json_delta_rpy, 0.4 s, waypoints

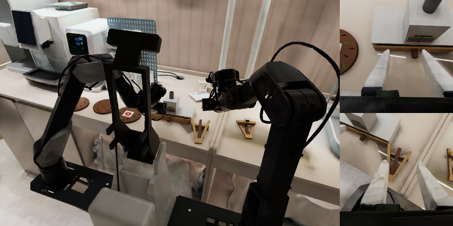R 371 -136 188, 67 36 -64, 47 -89 -1, 41. L 407 96 108, 80 3 -60, 6 -100 4, 51. Camera -317 -201 652, 76 26 -59, 32 -95 0

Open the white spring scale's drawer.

{"right": {"position": {"x": -0.3, "y": 0.9, "z": -1.5}, "rotation": {"roll": -0.2, "pitch": 0.0, "yaw": 0.4}, "grip": 0.41}, "left": {"position": {"x": -3.2, "y": -39.4, "z": -63.3}, "rotation": {"roll": 2.0, "pitch": 1.0, "yaw": -0.8}, "grip": 0.47}}
